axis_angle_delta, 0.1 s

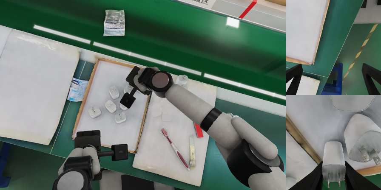R 549 -15 59, 13 -13 -98, 65 76 -1, 30. L 302 179 148, 0 0 -100, -100 1 0, 89. Camera 304 88 796, 26 -13 -96, -10 -99 11

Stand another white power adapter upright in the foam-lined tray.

right position: 0.0 0.0 -0.3; rotation: 0.76 0.03 -0.65 0.6; gripper: 4.5
